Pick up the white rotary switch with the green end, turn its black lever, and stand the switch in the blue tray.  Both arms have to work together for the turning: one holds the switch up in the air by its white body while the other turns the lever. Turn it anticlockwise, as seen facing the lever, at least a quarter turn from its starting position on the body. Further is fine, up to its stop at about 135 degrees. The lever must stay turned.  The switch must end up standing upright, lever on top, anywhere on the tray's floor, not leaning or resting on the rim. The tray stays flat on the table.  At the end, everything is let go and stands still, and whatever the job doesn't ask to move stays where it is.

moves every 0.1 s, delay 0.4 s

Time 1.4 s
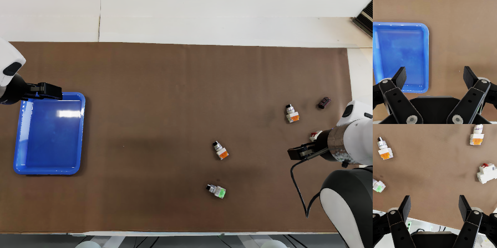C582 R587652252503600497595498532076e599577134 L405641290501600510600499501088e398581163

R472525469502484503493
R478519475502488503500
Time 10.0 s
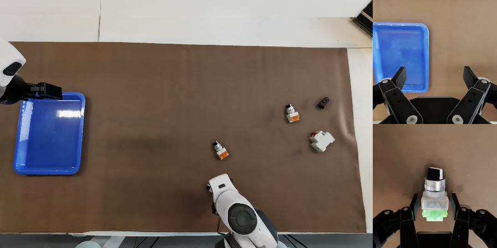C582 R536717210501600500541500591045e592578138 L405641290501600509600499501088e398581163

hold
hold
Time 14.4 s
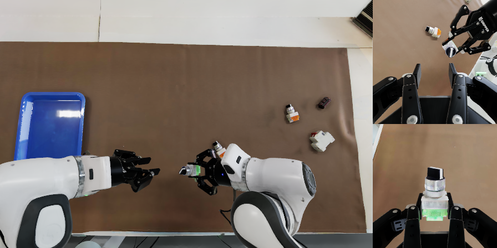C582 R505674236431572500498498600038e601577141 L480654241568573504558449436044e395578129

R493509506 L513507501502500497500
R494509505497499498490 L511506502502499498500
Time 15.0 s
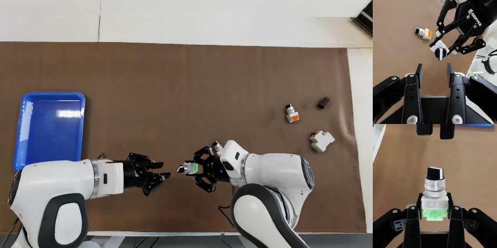C582 R504673237428570499496498600038e599578143 L487659238572569502552448432040e396578132

R500501500 L511506502
R501497499 L508503502
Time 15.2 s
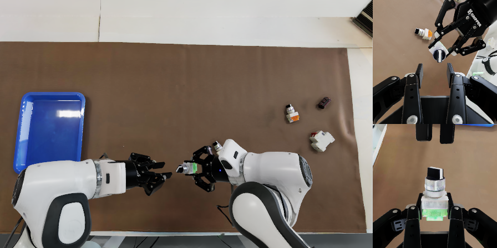C582 R503674238429570497495499600038e598578144 L488659238572569502552448432040e396578132

R502496498 L506501503
R503497498 L505499503502499498500
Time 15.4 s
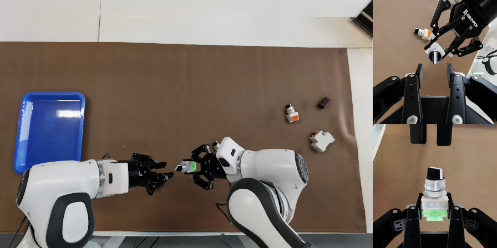C582 R502676239429571497495500600038e597578146 L489661238572569502551448432040e396578133

R503498497 L505498503502499498500
R503498497 L505498503502499498500
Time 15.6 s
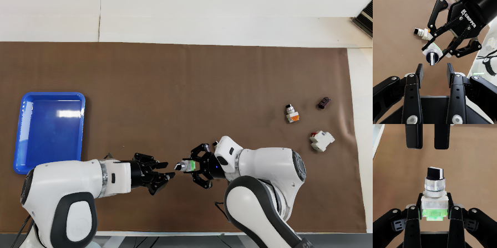C582 R502676239429571496495500600038e596578146 L490662238572569502551448432040e397578134

R503498497 L504499502
R503498497 L503500501
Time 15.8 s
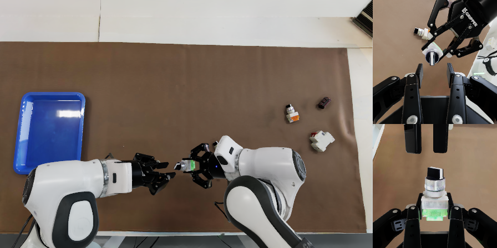C582 R501676239429571496495501600038e596578146 L490662238572569501551448432040e397578134

R503498497
R502498497
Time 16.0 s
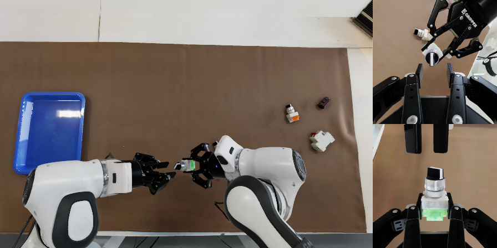C582 R501676239429571496496501600038e596578146 L491662238573568502551448432040e397578134

R502499497
R502501497
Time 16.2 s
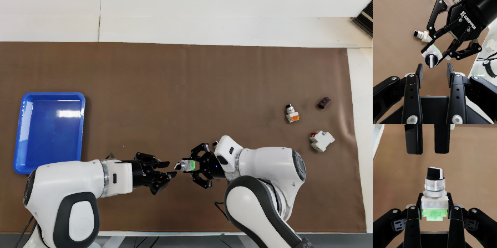C582 R502676239430571496495501600038e596578146 L491661238573568503551448432041e397578134

R502502498
R502502499
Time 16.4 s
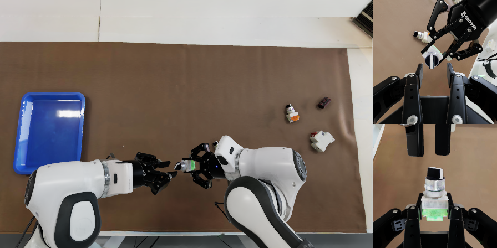C582 R502676239430571496495501600038e596578146 L492662238574568503551448432041e397578134

R501501500
hold
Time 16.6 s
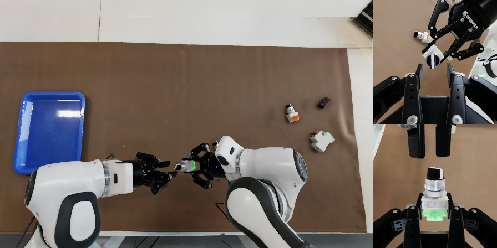C582 R502675239430571496495501600038e596578146 L492662238574568503551448432041e397578135

hold
hold
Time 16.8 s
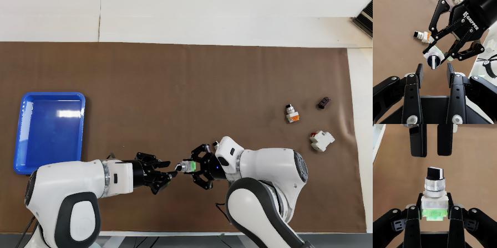C582 R502675239430571496495501600038e597578146 L492662238574568503551448432041e397578135

L503504500
L506508501499501500500
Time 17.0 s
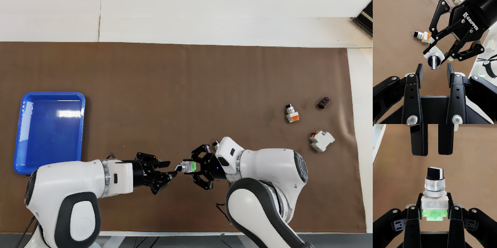C582 R502676238430571496495501600038e597578146 L492662238574568503551448432041e397578135

L508511502
L507509502
L507508503498501500500
L508505503
L509504504
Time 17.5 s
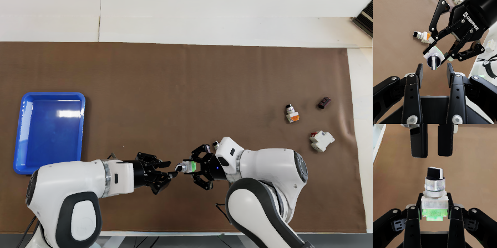C582 R502676238430571496495501600038e597578146 L492662238574568503551448432041e397578135

L511504504
L511504504
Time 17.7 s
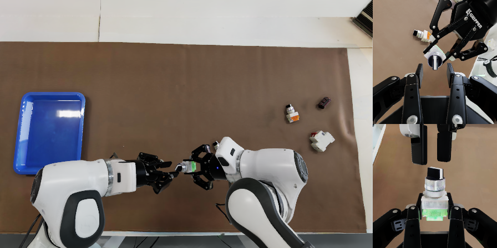C582 R502676238430571496495501600038e597578146 L493664238573568502551447432041e398578136

L509502504
L507500504
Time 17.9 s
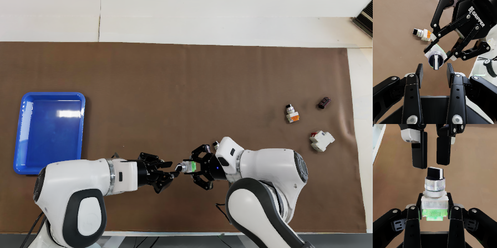C582 R502676238430571496495501600038e597578146 L493666238573568501551447432041e398578137

L505498505
L504497505
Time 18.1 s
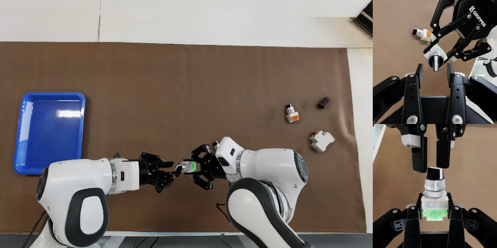C582 R502676238430571496495501600038e597578146 L494666238573568501551446432041e399578138

L503498504
L502499502
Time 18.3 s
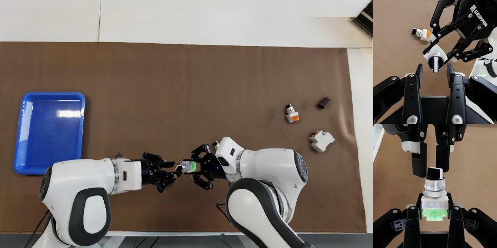C582 R502676238430571496495501600038e597578146 L495667238573568501551446432041e399578139

hold
hold
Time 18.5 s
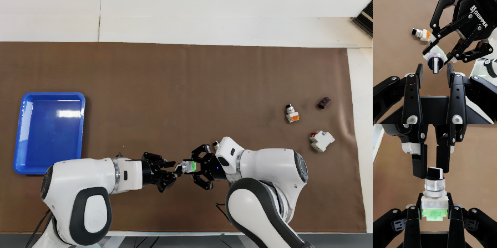C582 R502676239430571496495501600038e597578146 L496667238573568501550446432041e399578139

hold
hold
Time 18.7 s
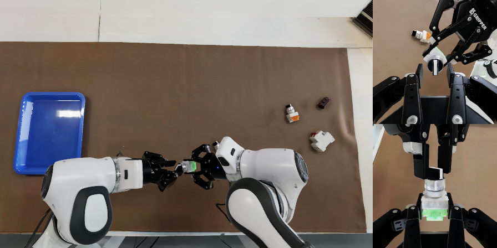C582 R502676239430571496495501600038e597578146 L496667239574568501550446432041e400578140

hold
L500500499500500500460
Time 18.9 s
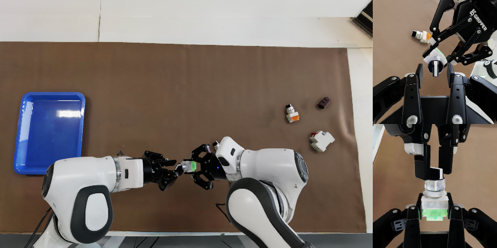C582 R502676239430571496495501600038e597578146 L496667239574568501550446432041e400578140

L500500499500500500460
L499500499500500500460
L499500499500500500476
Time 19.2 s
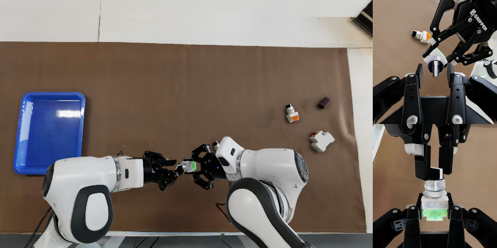C582 R502676239430571496495501600038e597578146 L496667239574568501550446432041e400578140

L499500499500500500491
L499500499500500500491
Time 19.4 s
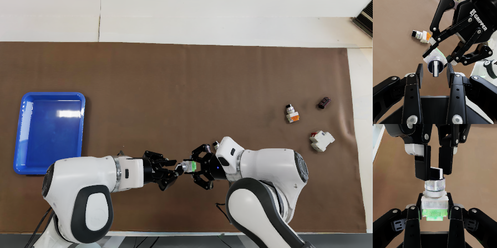C582 R502676239430571496495501600038e597578146 L496667239574568501550446432032e400578140

L499500499500500500491
hold
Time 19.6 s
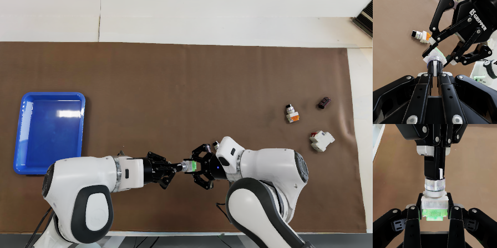C582 R503676239430571496495500600038e597578146 L497667239574568501550446432009e400578140

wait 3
L499500499491492500491
L499500499483484499491
L499500499469471499491
L499500499458462499491
L499500499452456499491
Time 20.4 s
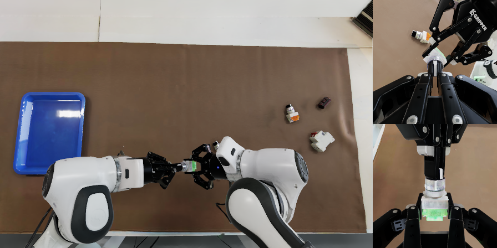C582 R503676239430571496495500600038e597578146 L497667239574568501551446433009e400578140

L498500499449453499491
L498500500448453499491
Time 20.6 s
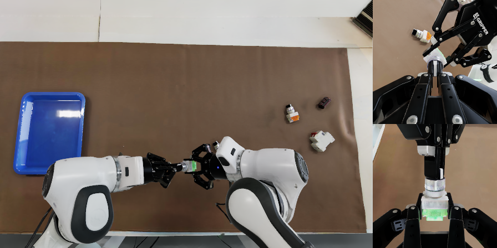C582 R503676239430571496495500600038e597578146 L497667239574567501556440442009e400578140

L498501500448452499491
L497501500447452499491
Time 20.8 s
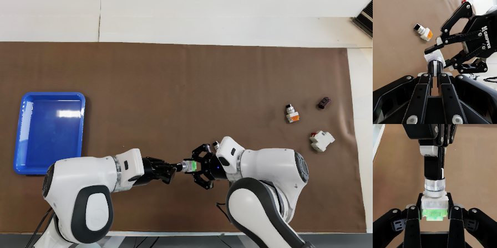C582 R503676239430571497495500600038e597578146 L497667239574567501564430469009e400578140

L497502500447452499491
L497502500453458499491
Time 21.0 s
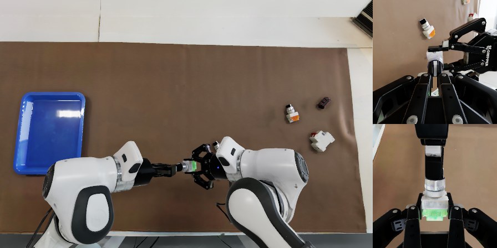C582 R503676239430571496495500600038e597578146 L497667239574567501567426504009e400578140

L497502500460464499491
L497502500470474499491
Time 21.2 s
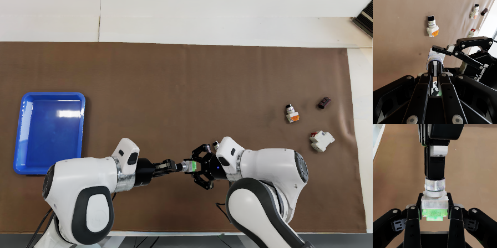C582 R503676239430571496495500600038e597578146 L497666239574567501562432539009e400578139

L497502500478481500491
L497503500486489500491
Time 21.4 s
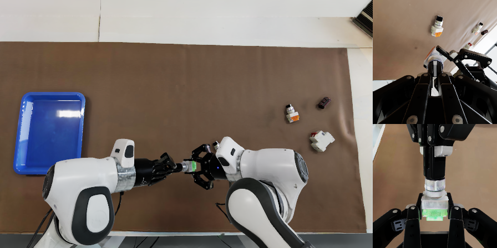C582 R502676239430571496495500600038e597578146 L497666239574567502548446569009e401578139

L497503500492494500491
L497503500495497500491
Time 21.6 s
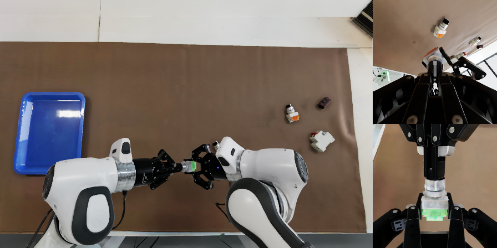C582 R502676239430571496495500600038e597578146 L497666239574567502534461586009e401578139

L497503500496498501491
L497503500496498501491
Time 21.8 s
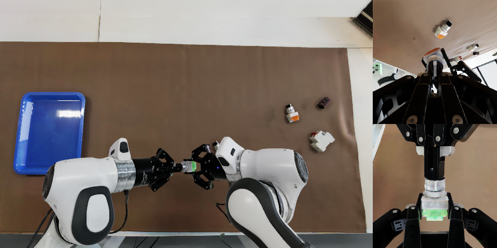C582 R502676239430571496495500600038e597578146 L497666239574567502526469592009e401578139

L497503500497498501491
L497503500
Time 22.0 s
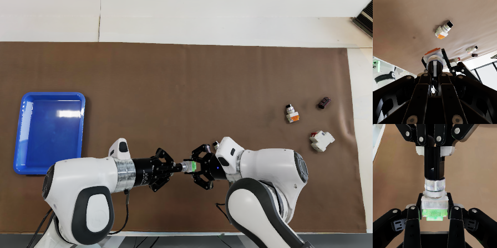C582 R502676239430571496495501600038e597578146 L497666239574567502524471593009e401578139

L497502500
L497502500
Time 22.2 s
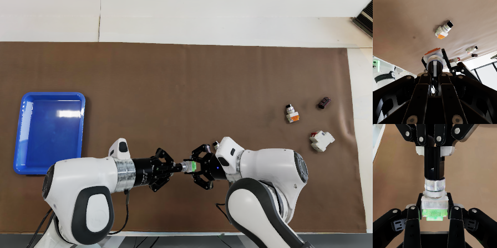C582 R502676239430571496495501600038e597578146 L497666239574567502523472593009e401578139

L497502500
R500499501501500501528 L498502500
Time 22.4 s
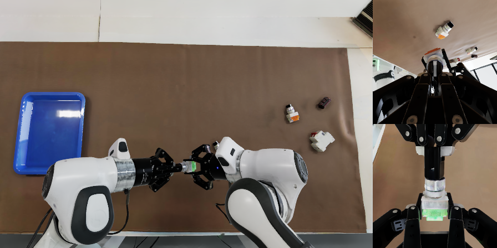C582 R502676239430571496495501600038e597578146 L497666239574567502522473594009e401578139

R500499501501500501528 L498502500
R500499501501500501528 L498502500
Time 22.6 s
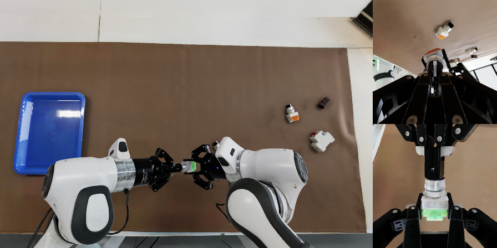C582 R502676238430571496495501600038e597578146 L497666239574567501522474594009e401578139

R501499501501500501522 L498502500
R509495500500500500509
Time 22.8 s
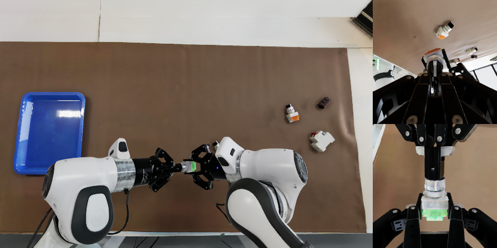C582 R502676238430571496495501600038e597578146 L497666239574567501522474594009e401578139

R516491499 L501498499
R526480500 L492496499
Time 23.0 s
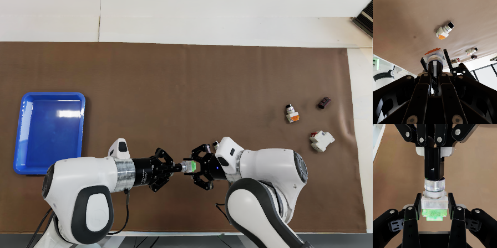C582 R502675239430571496495501600050e597578146 L497667239574567501522474594009e401578139

R535472499 L483493499
R534475498 L480493498
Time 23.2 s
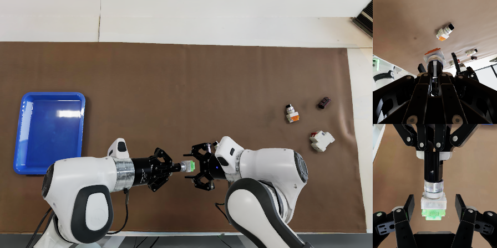C582 R502675239429571497495500600066e597578145 L496667239574568501521475594009e401578139

R531479496 L468491498501501503491
R526486494 L457491496501501506491
